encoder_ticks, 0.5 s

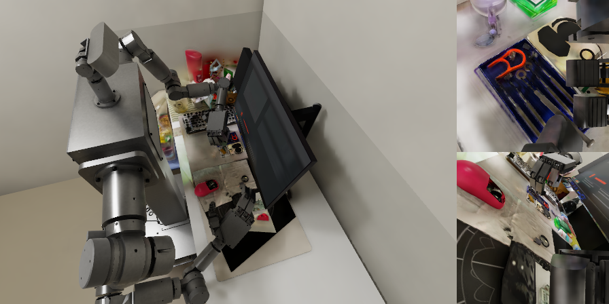R joints -132 95 -90 109 142 -54 73, 277 -213 143, 2 89 -45, -100 -2 -8, 110, tips -62 -34 151, -96 -160 147, -71 -179 144, -6 -90 64. L joints -112 -79 -87 63 -75 -113 -50, 348 186 36, 27 16 -95, -3 -98 -17, 5, tips -58 99 110, -55 110 109, -29 126 115, -11 105 33. Camera 181 -537 973, 16 55 -82, 96 -28 0
549,3133,1021,3289,3669,1433,2877,110,-62,-34,151,-96,-160,147,-71,-179,144,-6,-90,64,769,1148,1061,2760,1191,762,1484,5,-58,99,110,-55,110,109,-29,126,115,-11,105,33

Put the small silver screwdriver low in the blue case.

549,3133,1021,3289,3669,1433,2877,112,-62,-35,151,-95,-159,147,-71,-178,144,-6,-90,64,755,1155,1070,2743,1184,765,1487,4,-57,98,110,-55,110,109,-29,126,115,-11,105,32
